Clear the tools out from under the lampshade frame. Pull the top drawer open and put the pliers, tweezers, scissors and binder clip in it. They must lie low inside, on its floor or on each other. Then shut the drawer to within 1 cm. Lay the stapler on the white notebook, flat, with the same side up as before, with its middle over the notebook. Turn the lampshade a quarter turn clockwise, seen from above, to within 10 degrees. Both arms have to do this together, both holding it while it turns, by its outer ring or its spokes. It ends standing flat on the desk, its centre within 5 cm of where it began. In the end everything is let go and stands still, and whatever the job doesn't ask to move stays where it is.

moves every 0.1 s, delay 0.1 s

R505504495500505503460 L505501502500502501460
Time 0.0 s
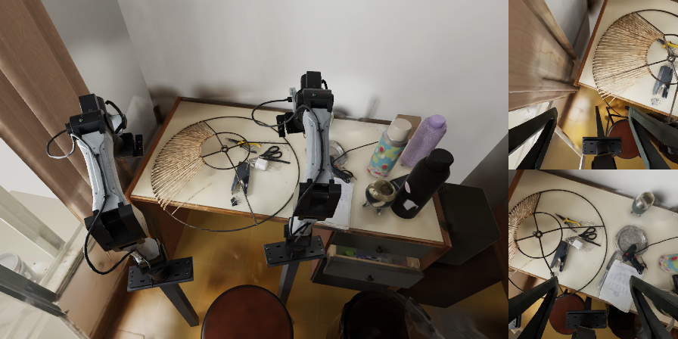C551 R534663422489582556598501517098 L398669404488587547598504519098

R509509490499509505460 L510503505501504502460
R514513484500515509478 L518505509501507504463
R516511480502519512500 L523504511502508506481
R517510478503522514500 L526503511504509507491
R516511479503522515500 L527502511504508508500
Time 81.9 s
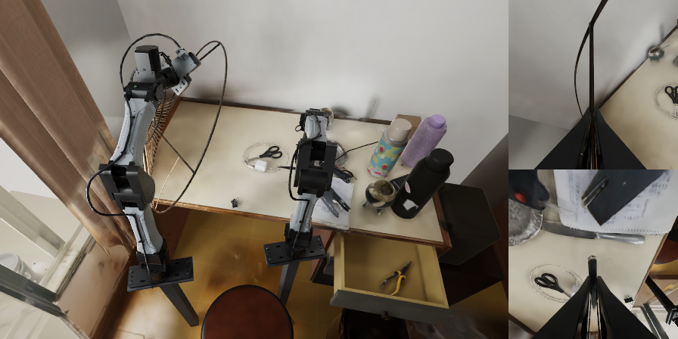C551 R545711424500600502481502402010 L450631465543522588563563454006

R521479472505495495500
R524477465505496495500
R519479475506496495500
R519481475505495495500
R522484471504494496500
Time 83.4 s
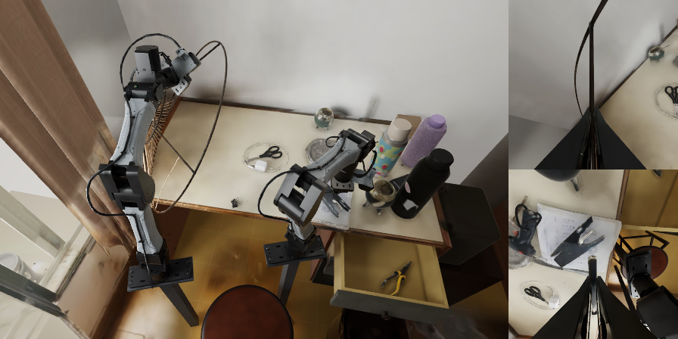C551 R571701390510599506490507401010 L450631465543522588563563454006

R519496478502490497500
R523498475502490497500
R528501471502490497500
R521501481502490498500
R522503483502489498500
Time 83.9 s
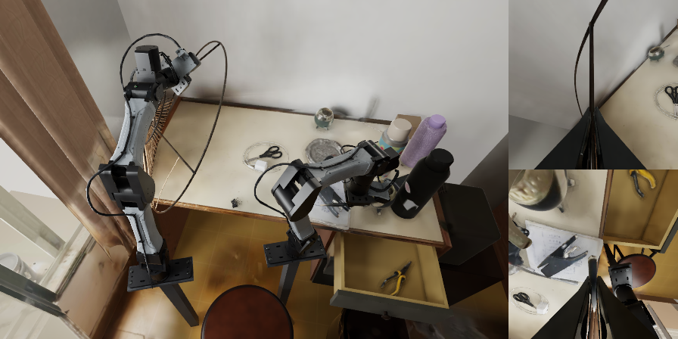C551 R580702378511599505495505400010 L450631465543522588563563454006

R526505482502490498500
R533507478502491497500
R524503485502491497500
R525503485502491497500
R529504482502491497500
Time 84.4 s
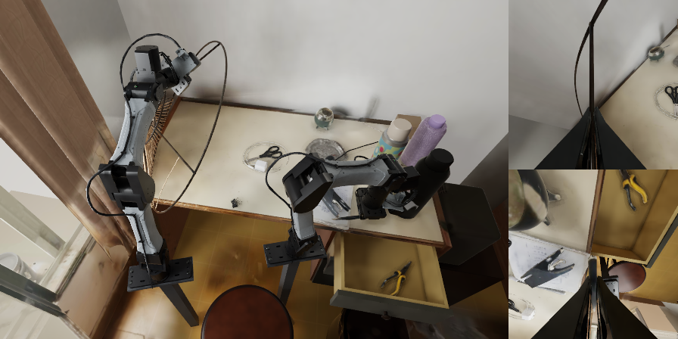C551 R589707370508600504503504400010 L450631465543522588563563454006

R536507477502492497500
R529501485502492496500
R529501484502491495500
R532503481501491495500
R536509475500491496500
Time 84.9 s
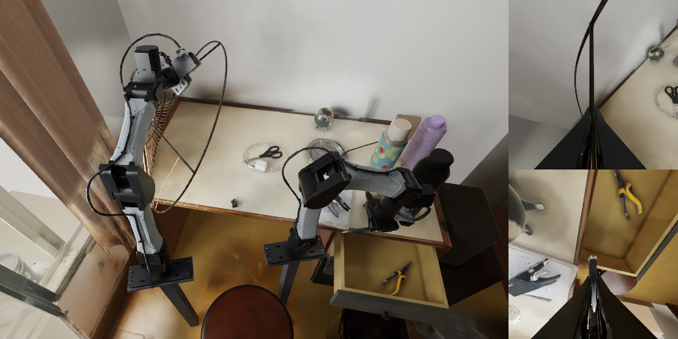C551 R598714362505600504510504401010 L450631465543522588563563454006

R528504481500493496500
R524507480500492497500
R524511477499491497500
R525518472498491499500
R519511479499492499500
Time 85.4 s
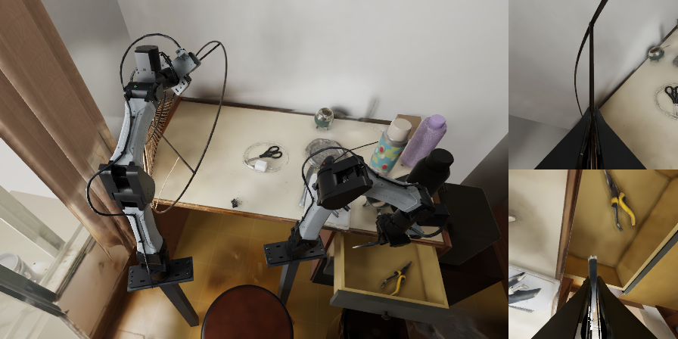C551 R606723353501600504518503402010 L450631465543522588563563454006

R513513481499492499500
R510517482499492499500
R505527479498492502500
R499522483498493503500
R496525486499494503500
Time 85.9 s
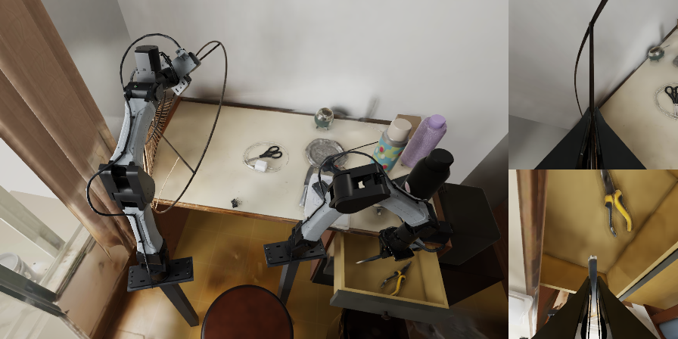C551 R608734347495600501526502403010 L450631465543522588563563454006

R498528487499495502500
R497536487499495503500
R496526490500496503500
R497525491500497502500
R501529491
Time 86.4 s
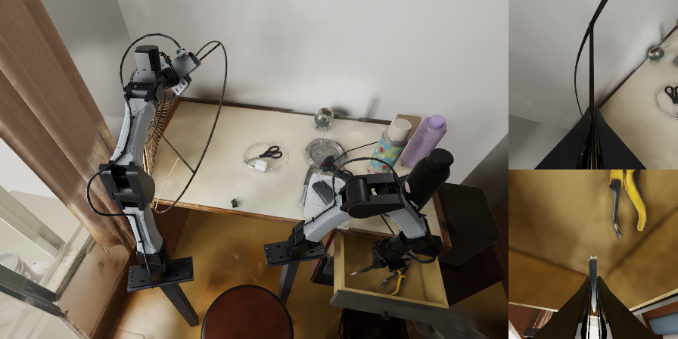C551 R606747344489599499532503405010 L450631465543522588563563454006

R500535491500498500500
R496527493
R499521494
R503518495
R503518495
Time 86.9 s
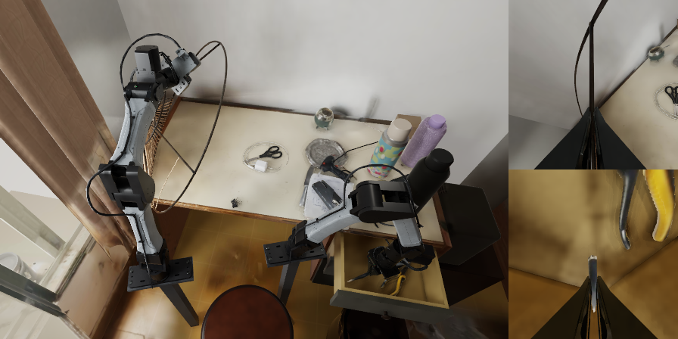C551 R606760342489599498534502406010 L450631465543522588563563454006

R500516495
R501512495500500500500
R502509495
R504507496
R506506496
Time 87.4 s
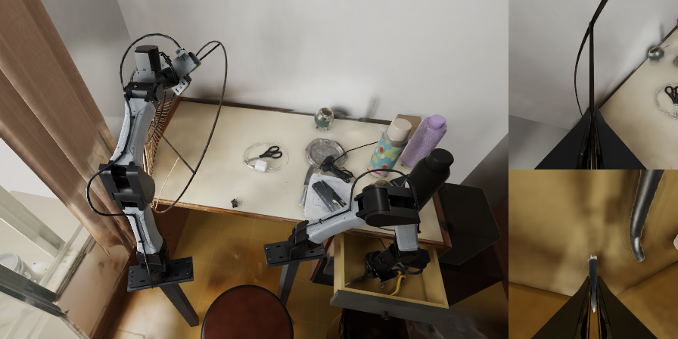C551 R605767342487599498534503406010 L450631465543522588563563454006

R506506496
R505506496
R505504496
R505501496
R505499496
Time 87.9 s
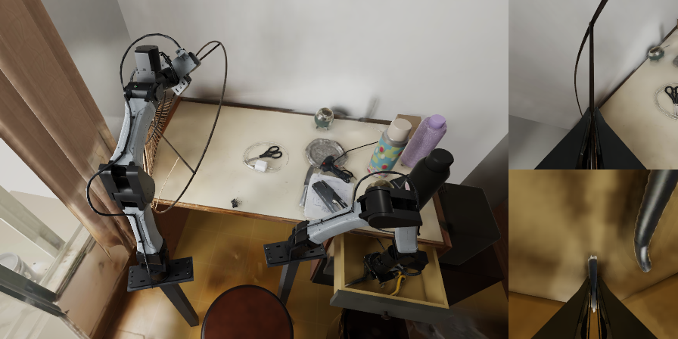C551 R605770342487599498534502406010 L450631465543522588563563454006

R505499496
R505499496
R505499497
R504499498
R504499498
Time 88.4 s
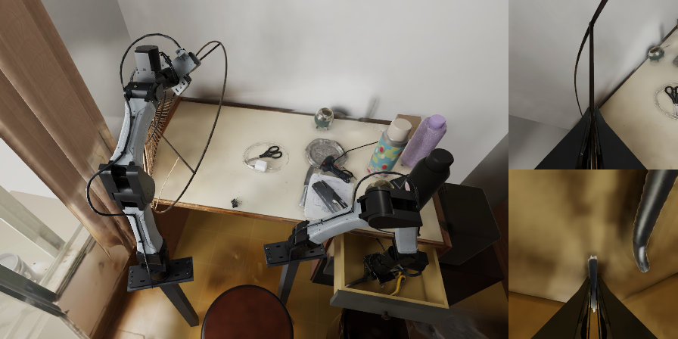C551 R605770341487599498535502406010 L450631465543522588563563454006

R504499499
R504499499
R504499499
R503499499
R503499500
R503499500
R503499500
R503499500
R503499500
R503499500
R503499500
R503499500
R502499500
R503499501
R502499501
R502499501
R502499501
R502499501
R502499501501500500518
R502499501501500500518
R501499501500500500510
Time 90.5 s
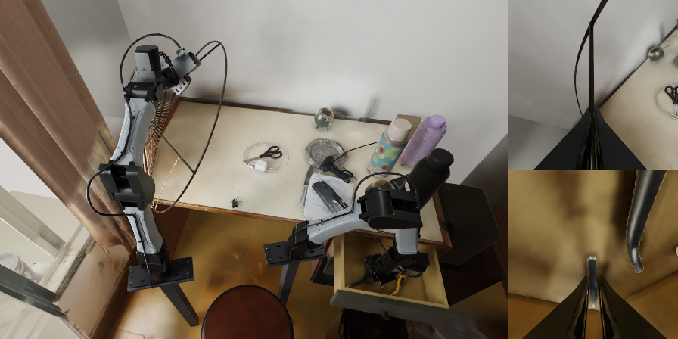C551 R606770341488599498534502406022 L450631465543522588563563454006

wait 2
R498500501
R498500501
R498500501
R499485501
R499470501
R500448504501500498500
